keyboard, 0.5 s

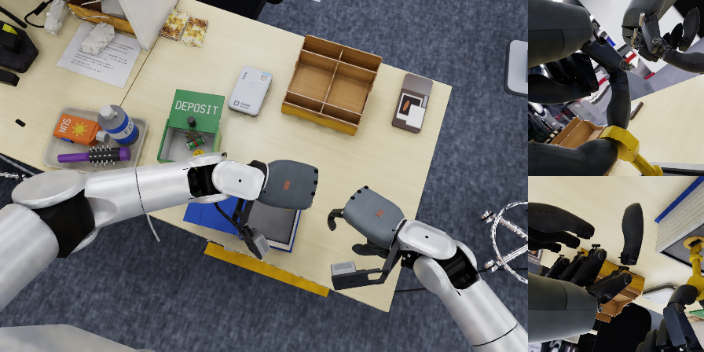R 164 749 101, -18 98 -9, -73 -7 68, 51, tips 22 89 51, 7 161 134, -22 86 78, -43 102 81, -63 119 75. L 54 731 178, 22 93 31, -95 14 26, 7, tips 21 -61 65, 13 -123 129, -18 -102 59, -38 -117 64, -56 -130 67. Camera 851, 0 96 30, 100 0 0

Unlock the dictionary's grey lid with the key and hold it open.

R> z9 L> f5 w1 k1 e1 j1 x7
